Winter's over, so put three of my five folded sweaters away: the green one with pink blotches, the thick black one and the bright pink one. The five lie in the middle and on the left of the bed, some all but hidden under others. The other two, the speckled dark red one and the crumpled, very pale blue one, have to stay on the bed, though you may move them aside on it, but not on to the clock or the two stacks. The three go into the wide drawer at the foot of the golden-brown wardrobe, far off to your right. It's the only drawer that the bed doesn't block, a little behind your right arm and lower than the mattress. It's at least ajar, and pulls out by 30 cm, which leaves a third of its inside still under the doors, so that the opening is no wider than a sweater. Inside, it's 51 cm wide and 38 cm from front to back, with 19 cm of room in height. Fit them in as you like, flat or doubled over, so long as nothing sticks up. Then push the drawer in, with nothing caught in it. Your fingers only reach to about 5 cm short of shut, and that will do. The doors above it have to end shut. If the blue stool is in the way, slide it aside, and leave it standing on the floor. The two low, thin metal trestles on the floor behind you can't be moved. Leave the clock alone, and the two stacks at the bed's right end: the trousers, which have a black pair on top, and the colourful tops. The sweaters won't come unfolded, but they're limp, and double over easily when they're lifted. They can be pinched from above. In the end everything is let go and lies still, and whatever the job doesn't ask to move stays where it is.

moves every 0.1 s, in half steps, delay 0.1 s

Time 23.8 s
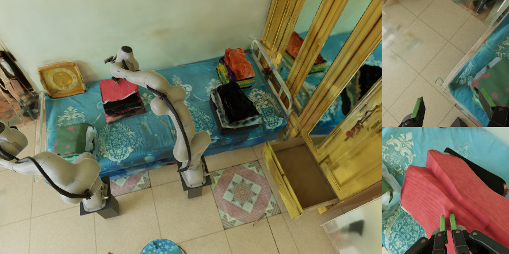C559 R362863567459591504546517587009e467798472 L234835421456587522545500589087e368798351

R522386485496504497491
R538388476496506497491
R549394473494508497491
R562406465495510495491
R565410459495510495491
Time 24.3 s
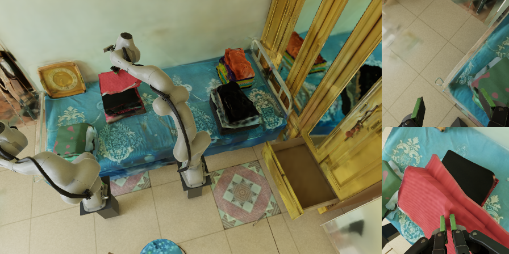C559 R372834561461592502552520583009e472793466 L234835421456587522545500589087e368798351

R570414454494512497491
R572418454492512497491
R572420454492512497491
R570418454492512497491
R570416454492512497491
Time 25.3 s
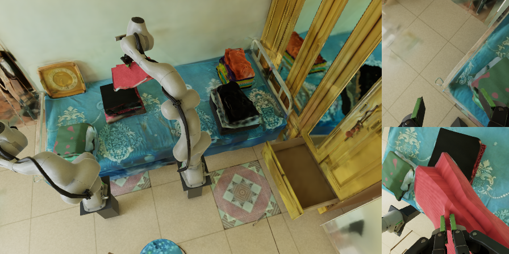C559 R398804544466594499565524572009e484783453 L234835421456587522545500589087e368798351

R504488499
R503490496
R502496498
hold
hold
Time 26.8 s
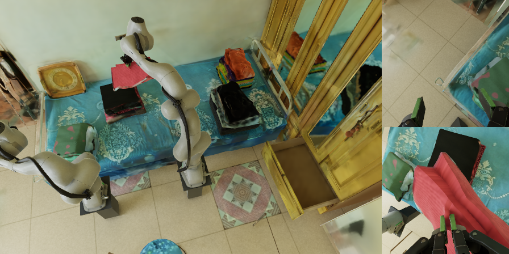C559 R399803544466594499565524572009e484783453 L234835421456587522545500589087e368798351

hold
hold
hold
hold
hold
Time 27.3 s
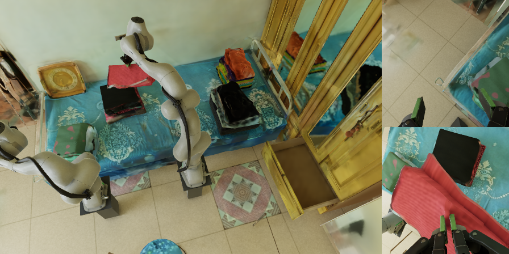C559 R399803544466594499565524572009e484783453 L234835421456587522545500589087e368798351

hold
hold
hold
hold
hold
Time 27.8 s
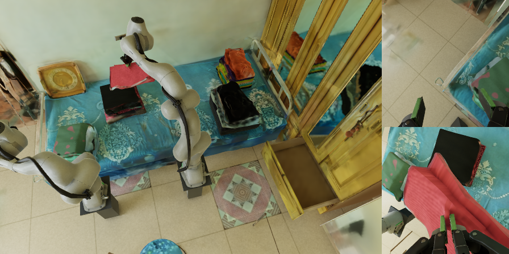C559 R399803544466594499565524572009e484783453 L234835421456587522545500589087e368798351

hold
hold
hold
hold
hold
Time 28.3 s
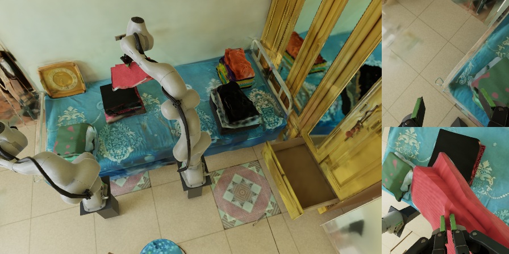C559 R399803544466594499565524572009e484783453 L234835421456587522545500589087e368798351

hold
hold
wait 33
R505500505e502500500
R523500522502504500492e506500501
R552500544504508501492e512498504
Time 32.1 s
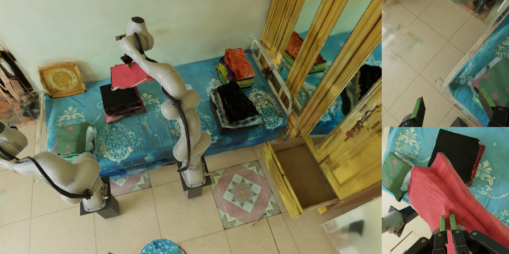C559 R400803545466594500566524571009e486783453 L234835421456587522545500589087e368798351

R579500567506510501492e517498505
R605502579506514501492e523498508
R630502591508516501492e527498508
R657502595508518499492e531498507
R682500593510522498492e534498505
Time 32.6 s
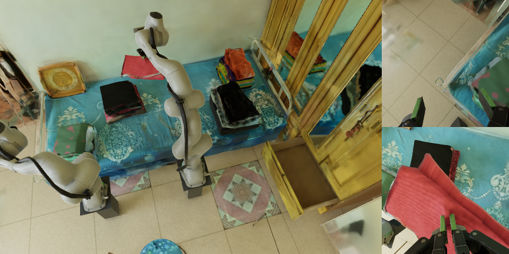C559 R426803565466594509574520563009e491783455 L234835421456587522545500589087e368798351

R705502588510524498492e538498502
R729502576513526496492e541496496
R750502557511526494492e541496494
R766500537511528492492e542496490
R777500512511530492492e540498488
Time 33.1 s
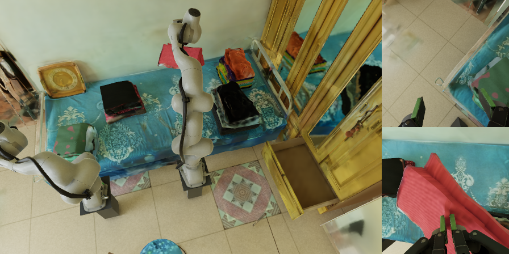C559 R487803584475593526589511545009e501782454 L234835421456587522545500589087e368798351

R788502485512530490492e539496482
R788502453510530489492e538496476
R785502422508530487492e536498475
R775500396506530487492e533498473
R759502370504530486492e527498470
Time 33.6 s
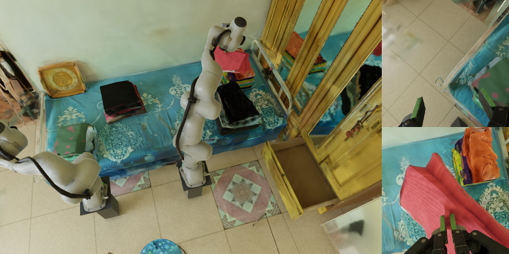C559 R565803573494592539599499517009e511781449 L234835421456587522545500589087e368798351

R738500348502530486492e523498469
R718502329500530484492e517496466
R692500317500528486492e513496466
R666500313500526486492e509498467
R642500313498524488492e508498473
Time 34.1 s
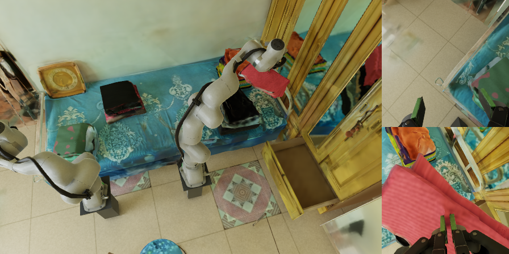C559 R624803529517591538598486488009e517780441 L234835421456587522545500589087e368798351

R617500320496522489492e504498474
R591500330495520491492e503498480
R572500347495516491492e499498482
R553500368495514491492e496498485
R536500396497512493492e495498491
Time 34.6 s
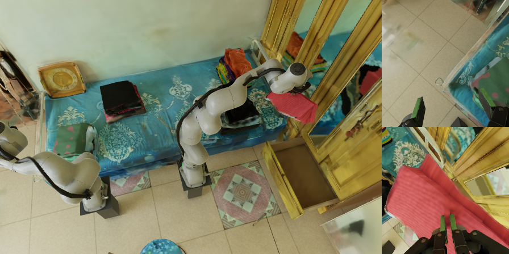C559 R651803483532590530593477470009e518780434 L234835421456587522545500589087e368798351

R523500429499508496492e497498495
R512500459e500500500
R505500491e502500502
hold
R504500503
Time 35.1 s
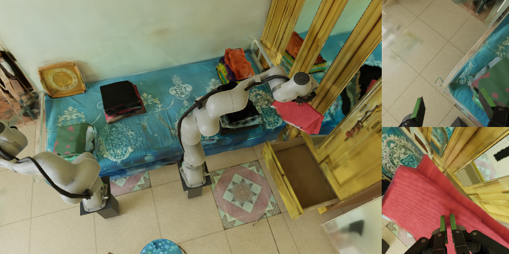C559 R655803469536589528590474466009e518780432 L234835421456587522545500589087e368798351

hold
hold
hold
hold
R514514500498502500492e508502503
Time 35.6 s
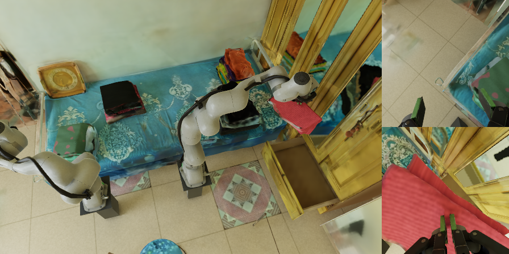C559 R655803469536589528590474466009e519780432 L234835421456587522545500589087e368798351

R551552496496506499492e533508509
R601606487494510499492e570520517
R637660475494512499492e600536519
R652700461494514499492e619552516
R645724449494514499492e626568509
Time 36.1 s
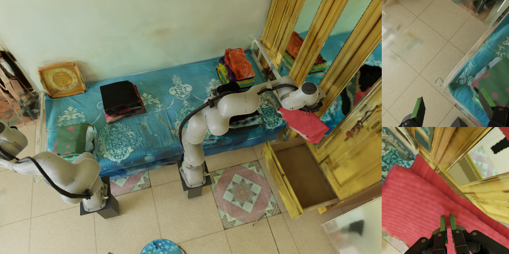C559 R677829466538590522588473460009e534786435 L234835421456587522545500589087e368798351

R628744441492514501492e625582503
R603748435494514501492e614590495
R575734435496512499492e597592489
R548700441498510500492e573582485
R525650457498506500492e551564486
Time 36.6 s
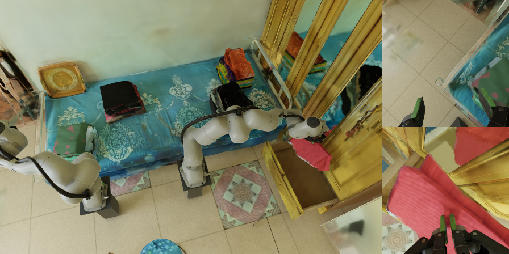C559 R704894449539591512582472450009e562807435 L234835421456587522545500589087e368798351

R512584477e528538490
R503524494e507510495
R500494500
R498492502
hold
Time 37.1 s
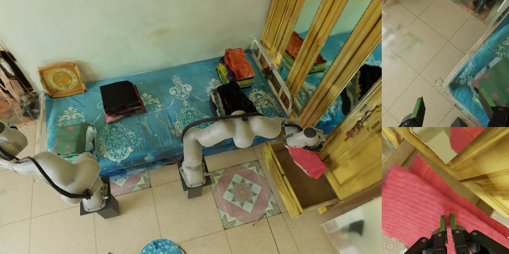C559 R707909444539591511581471449009e569815433 L234835421456587522545500589087e368798351

hold
hold
hold
hold
hold
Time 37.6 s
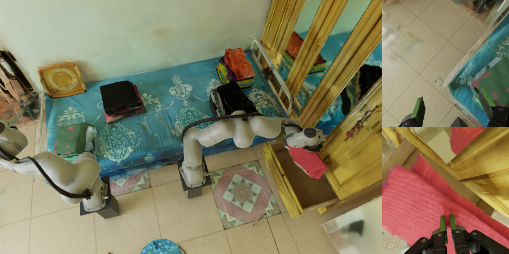C559 R707909444539591511581471449009e569815433 L234835421456587522545500589087e368798351

hold
hold
hold
hold
hold
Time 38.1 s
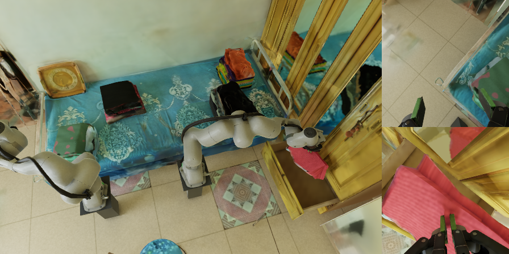C559 R706909444539591511581471449009e569815433 L234835421456587522545500589087e368798351

hold
hold
hold
hold
hold
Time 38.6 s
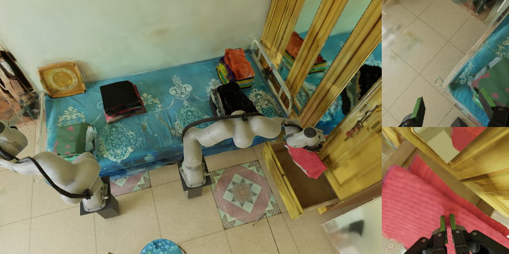C559 R706909444539591511581471449009e569815433 L234835421456587522545500589087e368798351

hold
hold
hold
hold
hold
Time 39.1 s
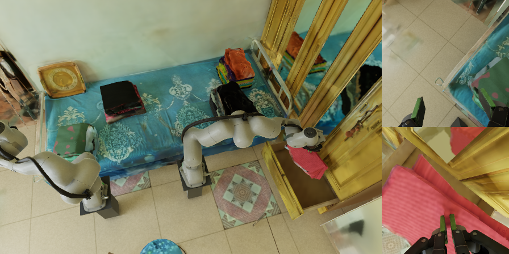C559 R706909444539591511581471449009e569815433 L234835421456587522545500589087e368798351

hold
hold
hold
hold
hold
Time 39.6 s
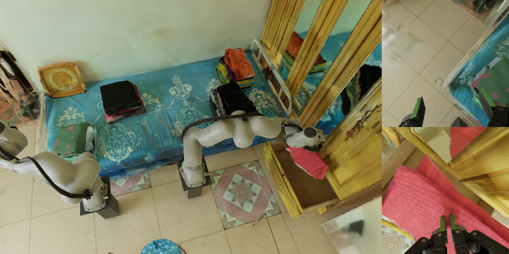C559 R706909444539591511581471449009e569815433 L234835421456587522545500589087e368798351

hold
hold
hold
hold
hold
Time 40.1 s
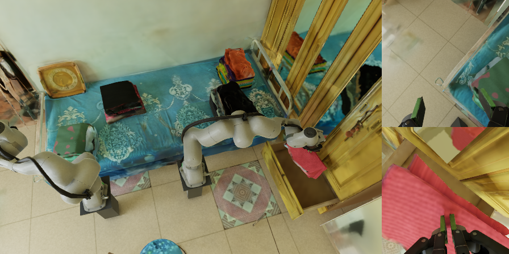C559 R706909444539591511581471449009e569815433 L234835421456587522545500589087e368798351

hold
hold
hold
hold
hold
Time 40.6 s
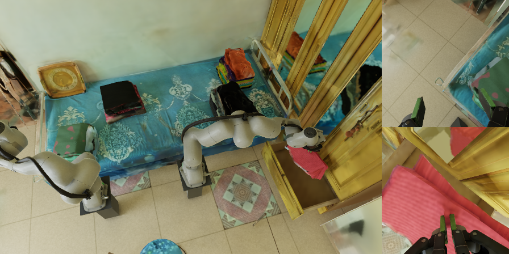C559 R706909444539591511581471449009e569816433 L234835421456587522545500589087e368798351

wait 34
R502530502504500501492
R502560502508500503492
R506580501512498502492
R510552500508498499492
R508542503508498499492
R505552509510498502492
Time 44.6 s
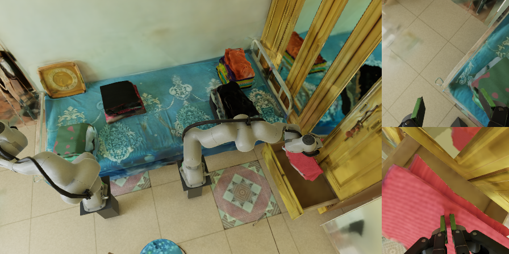C559 R707923444537591517582476448009e574823430 L234835421456587522545500589087e368798351

R505576505512498504492
R510554498508498501492
R510544503508500501492
R509550509510504502492
R507576505510504502492
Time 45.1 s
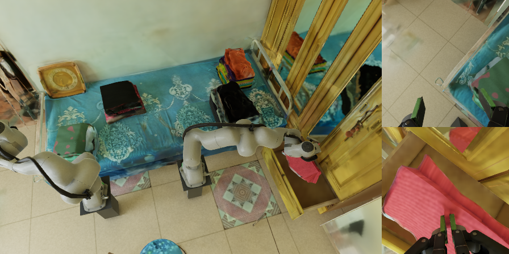C559 R707937445535591523582482446009e577832428 L234835421456587522545500589087e368798351

R510554500506502499492
R512542504506506501492
R513548506508510501492
R513574506508512503492
R512558502504510501492
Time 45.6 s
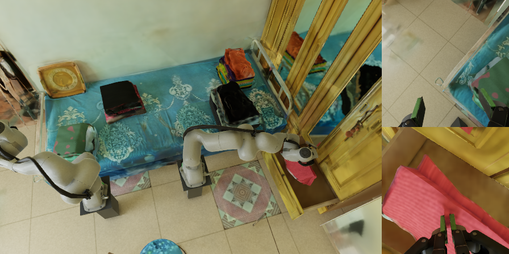C559 R709953445535590527579488440009e580844427 L234835421456587522545500589087e368798351

R514538504504518501492
R513538508508528503492
R509542507505534505492
R509528505505538505492
R509502507505538507492
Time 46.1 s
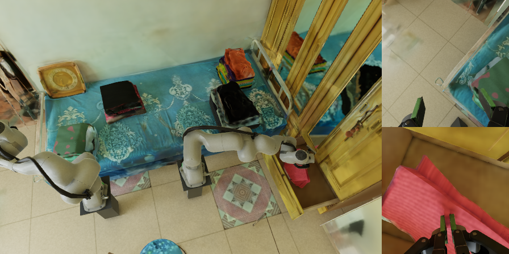C559 R711966447537590523563494423009e582857431 L234835421456587522545500589087e368798351

R505502507505536507492
R502510502503538507492
R503510507503538505492
R502508510501538504492
R502506510501538504492
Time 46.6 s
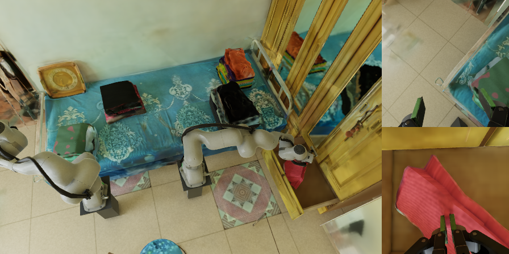C559 R712966449539591514532501405009e581858439 L234835421456587522545500589087e368798351

R498506510502538502492
R496506514500538502492
R492508513498538500492
R491508517498538500492
R491508517498540500492
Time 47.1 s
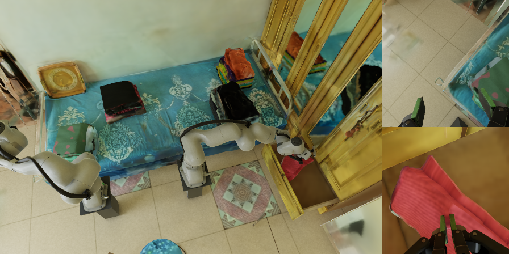C559 R711967454541591500494502400009e579860450 L234835421456587522545500589087e368798351

R492508513498540502492
R490508523498538502492
R490508525498538502492
R486510536496536499492
R483512548494532497492
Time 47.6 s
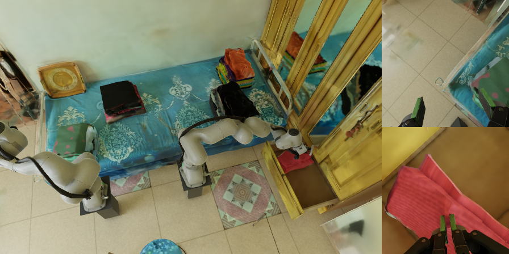C559 R709967461537592485459502409009e576864460 L234835421456587522545500589087e368798351

R479514556495524495492
R482516552495520495492
R488516537497510495492
R492518525
R493520517
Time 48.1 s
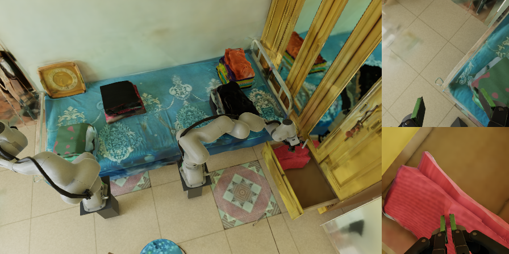C559 R705971473538590478447501415009e572869467 L234835421456587522545500589087e368798351

R493520519499500496492
R490526527
R487528532503500496492e497510504
R488522523e501504496
R491520519
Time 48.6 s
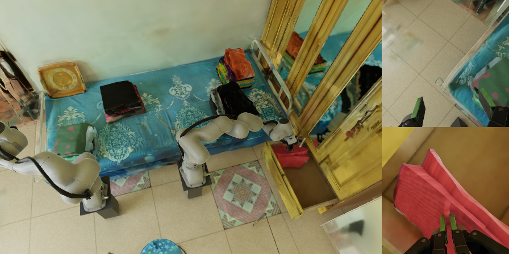C559 R704974477541588476447502415009e571872468 L234835421456587522545500589087e368798351

R489524521506498501492
R488528524
R488526523
R487526518504500501492
R490522515
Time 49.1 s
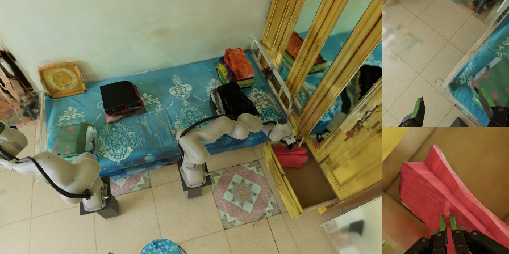C559 R704976479542588478448504414009e571873468 L234835421456587522545500589087e368798351

R487526516504500499492
R487526516
R486524514
R486522510
R486522510
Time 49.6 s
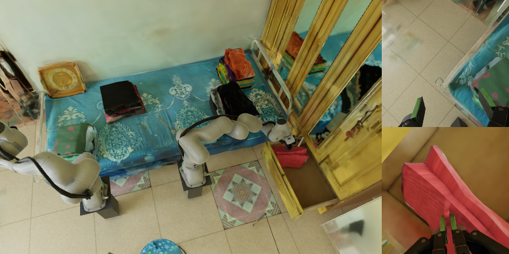C559 R704976480544587479449505414009e571873468 L234835421456587522545500589087e368798351

R486522510
R486522510
R486522510
R487522508e503502494
R487520508e503502494
R487520508
R487520508
R487520508
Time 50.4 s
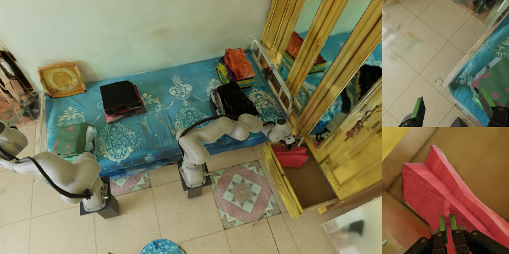C559 R704977481544587479449505414010e571873467 L234835421456587522545500589087e368798351

R487520508
R487520508
R487520508504502503524
R487520508504502503524
R487520508504502503523
R497508493500500502514
R496508489
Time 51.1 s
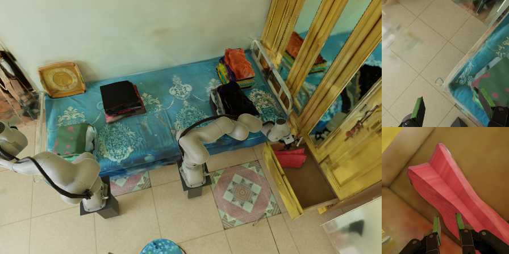C559 R703978483544588481449507415031e571873468 L234835421456587522545500589087e368798351

R495510493
R495510495
R494510497
R494510497
R495510495
R495510495
R495510495
R494510497
R494510497
R494510497
R494510497
R495510495
R495510495
R494510497
R494510497
R494510497
R494510497
R495510495
R495510495
R494510497
R473468504
R453426513
R437390513500494502500
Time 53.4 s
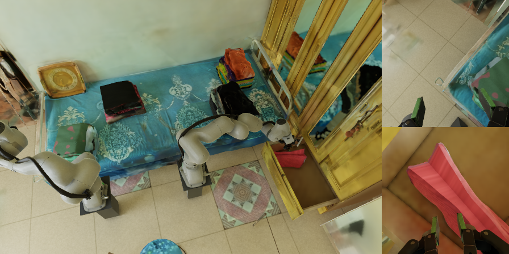C559 R701975482543588480448506415034e570868469 L234835421456587522545500589087e368798351

R433386512500488502500
R437400490500484502500
R444402479500480502500
R444398481499478504506
R444398483499480504506
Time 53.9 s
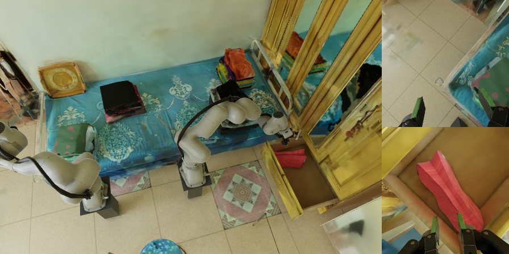C559 R686947480543589485460504409034e560832476 L234835421456587522545500589087e368798351

R442400483499480504507
R444400483499480504500
R444398481499480504505
R444398481499480504500
R442400483499480504505
